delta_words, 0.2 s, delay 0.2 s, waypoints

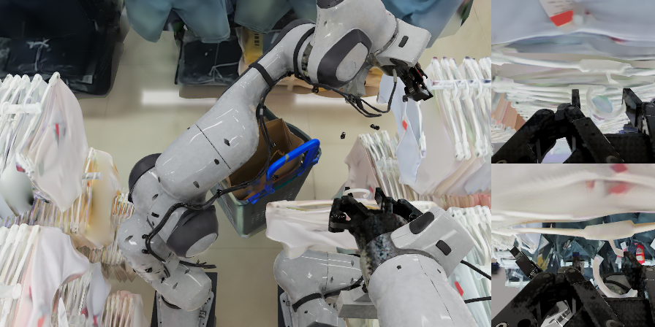R 183 614 273, 2 61 79, -100 1 2, 46. L 377 707 572, 69 72 1, -3 1 100, 47. Camera 1996, -1 88 48, 100 1 0

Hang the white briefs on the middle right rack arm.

R down 1 tipaway 0 close 40 L right 17 away 2 tipaway 0 close 40
